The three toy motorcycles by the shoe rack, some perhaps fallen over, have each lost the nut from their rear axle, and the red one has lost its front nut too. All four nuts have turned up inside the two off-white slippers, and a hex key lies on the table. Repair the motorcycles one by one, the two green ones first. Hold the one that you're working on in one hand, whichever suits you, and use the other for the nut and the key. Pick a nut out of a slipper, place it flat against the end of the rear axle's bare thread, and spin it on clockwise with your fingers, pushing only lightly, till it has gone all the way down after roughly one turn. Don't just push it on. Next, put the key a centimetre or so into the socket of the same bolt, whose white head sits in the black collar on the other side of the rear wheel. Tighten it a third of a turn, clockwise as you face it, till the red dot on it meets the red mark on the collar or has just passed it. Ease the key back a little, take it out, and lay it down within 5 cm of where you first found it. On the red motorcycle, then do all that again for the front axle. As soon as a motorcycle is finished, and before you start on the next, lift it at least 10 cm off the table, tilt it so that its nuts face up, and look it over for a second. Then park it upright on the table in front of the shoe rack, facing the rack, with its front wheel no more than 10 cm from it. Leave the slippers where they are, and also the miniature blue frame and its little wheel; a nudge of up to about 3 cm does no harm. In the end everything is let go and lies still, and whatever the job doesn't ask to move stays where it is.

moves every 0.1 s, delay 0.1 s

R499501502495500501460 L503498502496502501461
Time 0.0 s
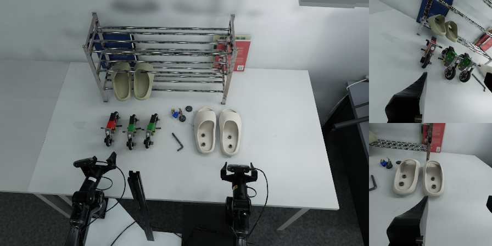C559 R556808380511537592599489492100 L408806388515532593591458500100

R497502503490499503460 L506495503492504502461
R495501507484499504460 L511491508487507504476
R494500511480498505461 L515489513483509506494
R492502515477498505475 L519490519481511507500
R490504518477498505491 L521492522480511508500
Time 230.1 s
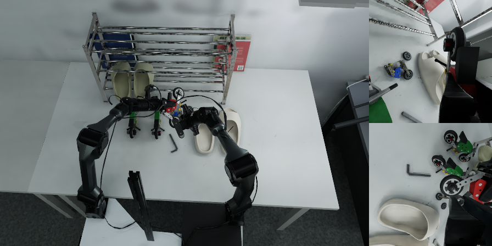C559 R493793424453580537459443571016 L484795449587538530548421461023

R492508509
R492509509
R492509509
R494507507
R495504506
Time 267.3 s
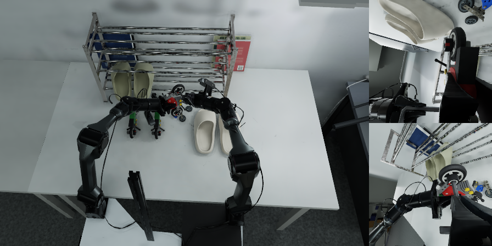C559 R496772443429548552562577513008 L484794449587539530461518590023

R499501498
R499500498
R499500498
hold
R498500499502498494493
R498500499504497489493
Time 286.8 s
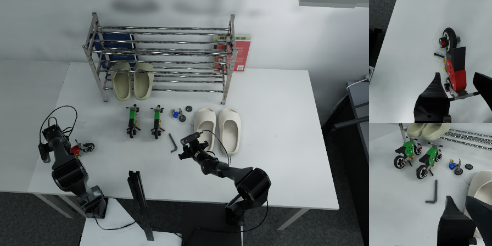C559 R499810407460555573587500549027 L364815394491599510467487594060

L501496501495568509500
L501497500495569509500
L501497500495569509500
L501498500495569509500
L501498500495569508500
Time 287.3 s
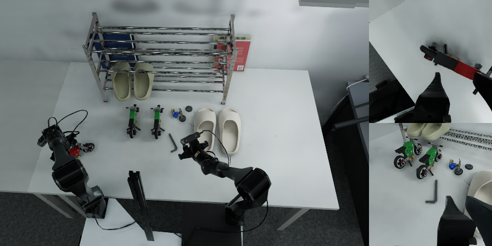C559 R499810407460555573587500549027 L364814394491599510559497581060

L501498500495569508500
L502499499495568508500
L502498500495568508500
L502498500495568508500
L501498500495569508500
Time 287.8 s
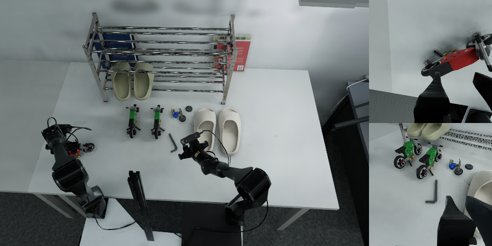C559 R499810407460555573587500549027 L364814394491599510599509496060

L501498500495569508500
L501498500495568508500
L501498500497546506500
L501498501499524503500
L501498501501508501500
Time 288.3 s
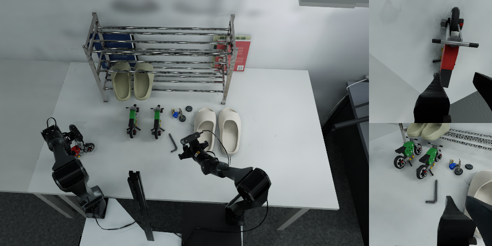C559 R499810407460555573587500549027 L364814394491599510562513422060

L500498501
hold
L501498501
hold
hold
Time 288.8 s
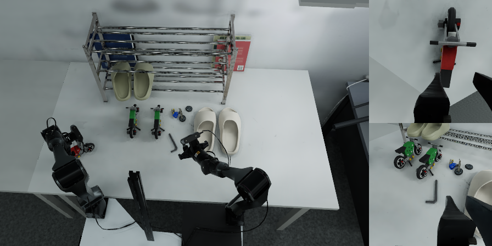C559 R499810407460555573587500549027 L364814394491599511558514420060

hold
hold
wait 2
L499503501500500496500
L499504503500501491500
L498508507500502484500
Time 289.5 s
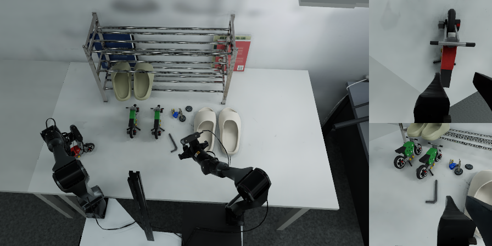C559 R499810407460555573587500549027 L364813394493599512558514420060

L498511510500503479500
L501518511500503481500
L503524510501502485500
L505527508500502491500
L505527507500501496500
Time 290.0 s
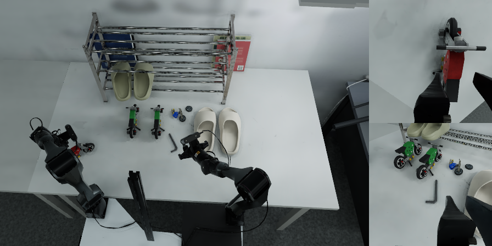C559 R499810407460555573587500549027 L364820397516598513558501419060

L503524505
L502521504
L502514503
L502509502
L502505501499501499460
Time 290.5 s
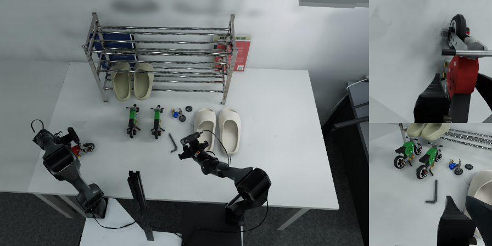C559 R499810407460555573587500549027 L365826399517598514559501419060

L502505501499501499460
L502505501499501499460
L501503501499500499474
L501503501499500499479
L501503501499500499479
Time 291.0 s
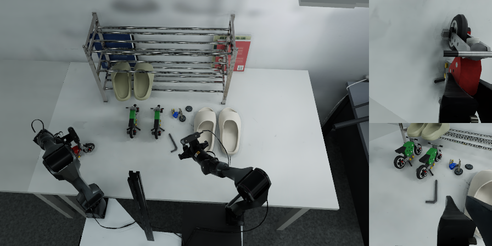C559 R499810407460555573587500549027 L365827399518597514558501419023

L501503501499500499479
L501497500
L501492500
L501489500
L501489500
L499488500
L499486500
L498485500
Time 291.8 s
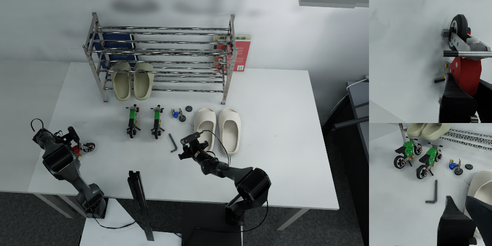C559 R499810407460555573587500549027 L365826399520597512558498418023

L498483500
L498483500
L498485500
L498488500
L497490500
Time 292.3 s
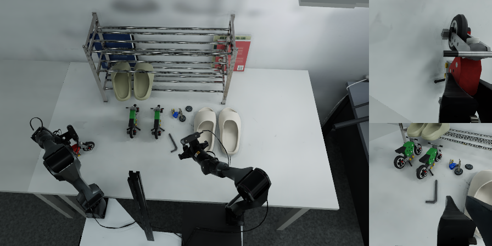C559 R499810407460555573587500549027 L366823399520597512558498418023

L497491500
L498491500
L498493500
L499496500
L499498500
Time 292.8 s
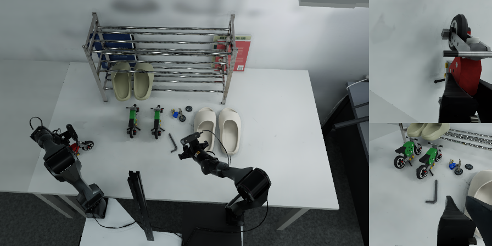C559 R499810407460555573587500549027 L365821399519597512558499418023

hold
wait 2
L500495500
L500489501
L507486510501496500490
L514486518501493500490
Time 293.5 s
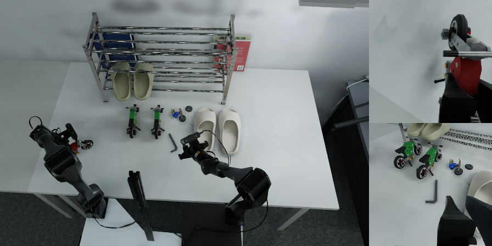C559 R499810407460555573587500549027 L365818399519597513558499419023

L523490526502489500490
L529493530502486499490
L530494533502484498490
L529495536503483498490
L529496538503482498490
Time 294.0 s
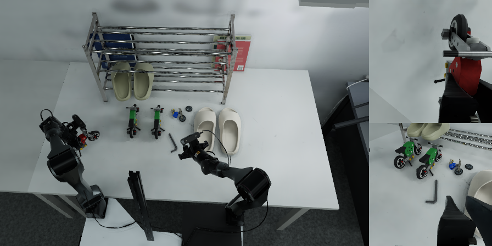C559 R499810407460555573587500549027 L375815408517597515570498429023

L530498538503482498490
L521501528502487498490
L519504528501486499490
L521506532500483500490
L519506530500484500490
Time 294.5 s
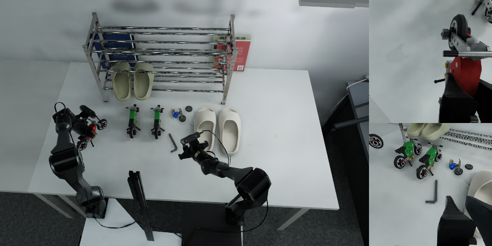C559 R499810407460555573587500549027 L386813420515597519583498444023

L520507530500482501490
L521508530500479501490
L523510531500476502490
L524510531501475502490
L524512531502475502490
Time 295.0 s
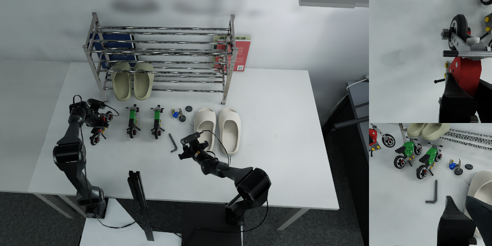C559 R499810407460555573587500549027 L396816430508598519595498470023

L524512530503476502490
L517510524503483501490
L511512522504489501490
L507514521504494501490
L505515521504495501490
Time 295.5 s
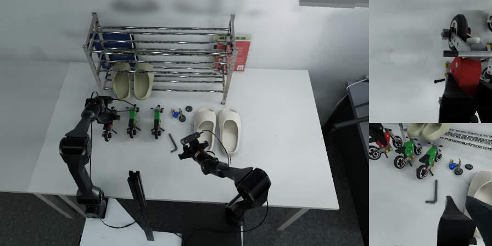C559 R499810407460555573587500549027 L403820438501598521600500496023

L504513519503498500490
L502511517503499500490
L501510515503500500490
L501509514503500500490
L501507513503500500490
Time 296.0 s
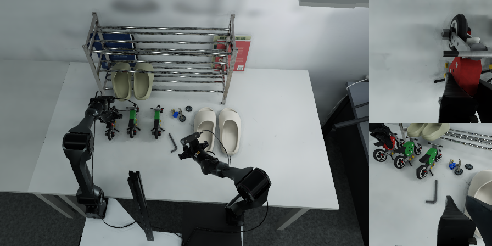C559 R499810407460555573587500549027 L404824442500598521600500499023

L501507513503501500490
L501508513503501500490
L501507512503501500490
L500505510503501501490
L500503508503501501490
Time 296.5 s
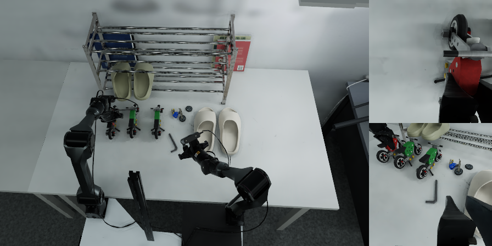C559 R499810407460555573587500549027 L404827444500598521600500499023

L500503507
L501503507
L501503507
L501503505
L501502503
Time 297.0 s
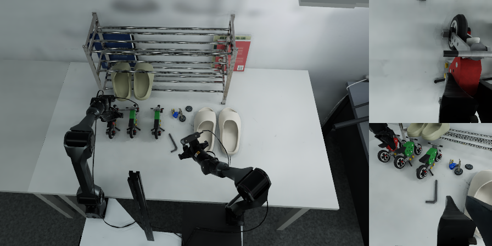C559 R499810407460555573587500549027 L404827445499597523600501499023

L500502503
L500503503
L500502502
L500502500
L500503500
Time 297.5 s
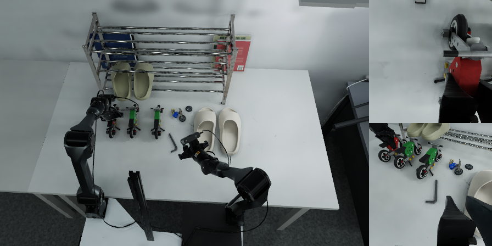C559 R499810407460555573587500549027 L404827446499597524600501499023

L500503500
L500502499
L500502499
L500502499499500500521
L500502500499500500521
L500501499499500500516
L500497497
L500495497
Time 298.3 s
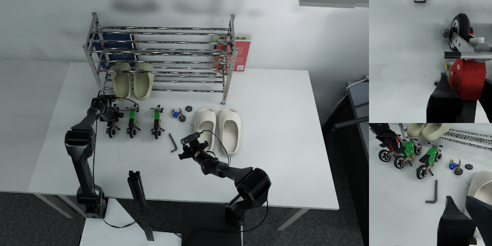C559 R499810407460555573587500549027 L404829447499597524600501499042

L500496497
L500496497
L500486495
L501477494
L501466492
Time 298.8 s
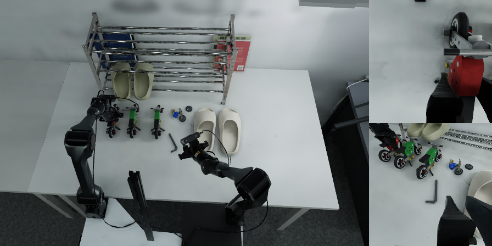C559 R499810407460555573587500549027 L404827446499597523600501499042

L501460490
L500455481
L500452473
L499456467
L497460466
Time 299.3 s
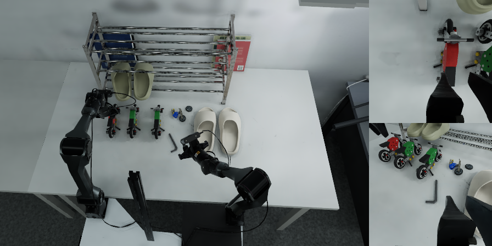C559 R499810407460555573587500549027 L404809440499597524600501499042

L498477476
L498492486
L499502493
L499504496
L499504496
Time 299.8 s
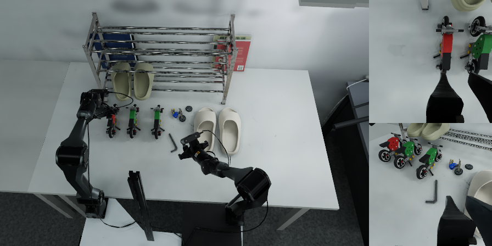C559 R499810407460555573587500549027 L404800434499597525600501499042

L499504496
L499503497
hold
hold
hold
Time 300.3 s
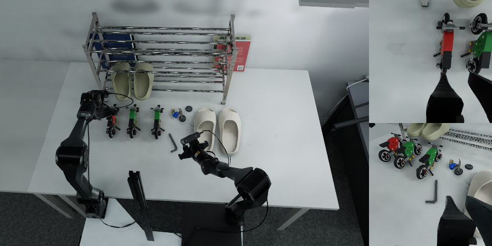C559 R499810407460555573587500549027 L404801433499597524600501499042

hold
hold
hold
hold
hold
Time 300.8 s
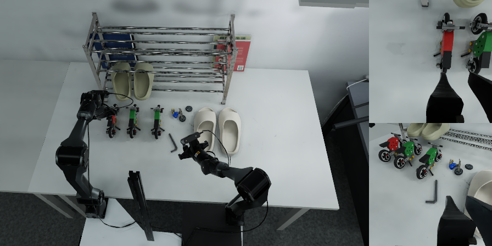C559 R499810407460555573587500549027 L404801433499597524600501499042

hold
hold
hold
hold
hold
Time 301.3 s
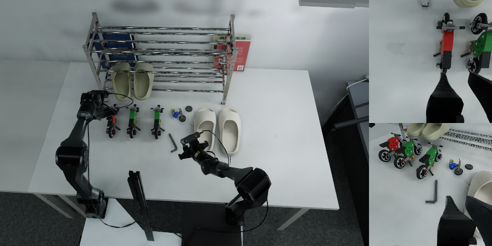C559 R499810407460555573587500549027 L404801433499597524600501499042

done
